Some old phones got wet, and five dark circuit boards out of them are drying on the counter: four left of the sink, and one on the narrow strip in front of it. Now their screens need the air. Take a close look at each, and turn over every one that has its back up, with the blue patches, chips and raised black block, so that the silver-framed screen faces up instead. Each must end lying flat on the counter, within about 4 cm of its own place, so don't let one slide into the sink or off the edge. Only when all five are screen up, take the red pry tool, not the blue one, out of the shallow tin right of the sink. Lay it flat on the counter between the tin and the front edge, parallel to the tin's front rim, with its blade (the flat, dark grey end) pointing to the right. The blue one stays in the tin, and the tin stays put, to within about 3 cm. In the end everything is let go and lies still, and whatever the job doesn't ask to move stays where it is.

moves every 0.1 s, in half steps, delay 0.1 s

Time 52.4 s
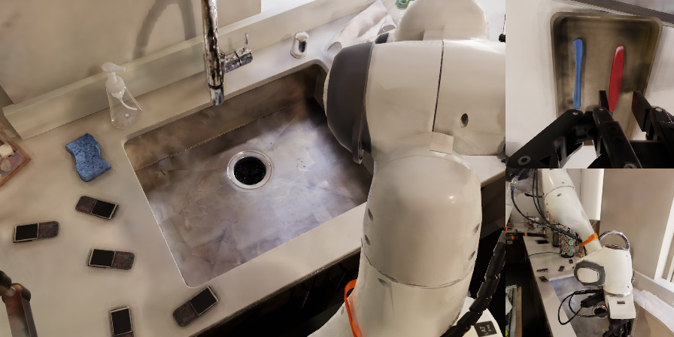C561 R599732410516598512440500580029e547594324

hold
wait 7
R500514500
R502530500500500498500
R502536502
R502538504
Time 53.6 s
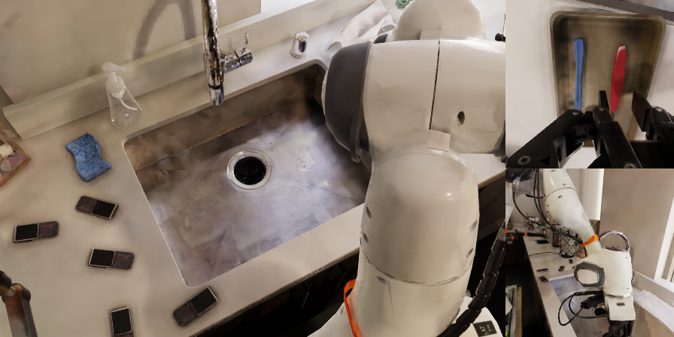C561 R600733409517598512440500580029e546595325

R498530504500498500494
R496522506500498502494
R498514506
R498510506
R498510506
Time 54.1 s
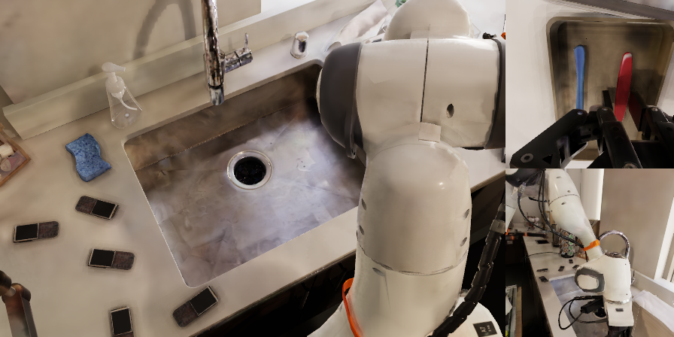C561 R600738409518598511442501581023e546598328

R496510506
R496510506
R496510504
R496508504
R498506504
